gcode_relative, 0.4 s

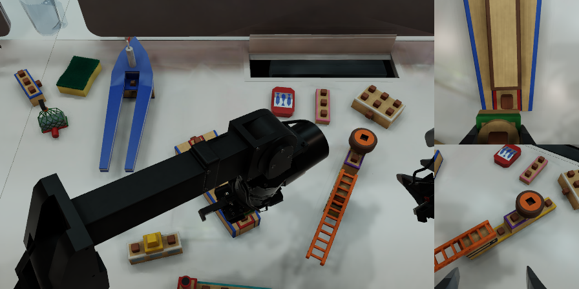R 324 -307 189, 65 40 -65, 53 -85 1, 50. L 305 -45 99, 21 10 -97, 46 -89 0, 30. Camera -3 -8 719, 57 2 -82, 3 -100 0

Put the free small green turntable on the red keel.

T1 G91 G1 X0.0 Y0.0 Z0.0 A0.0 B0.0 C0.0 S51.5
T2 G91 G1 X0.3 Y-11.3 Z-17.1 A-0.3 B-0.5 C0.8 S0.0
